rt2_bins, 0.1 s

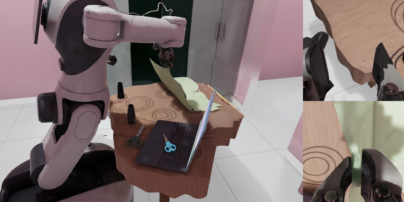R 450 90 226, 19 16 -97, 97 -16 16, 8. L 212 406 184, 77 -54 -33, -57 -82 1, 39. Camera -182 -1026 754, 37 78 -51, 90 -43 0

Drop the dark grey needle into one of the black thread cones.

0 119 130 121 129 132 128 255 128 129 128 128 129 128 170
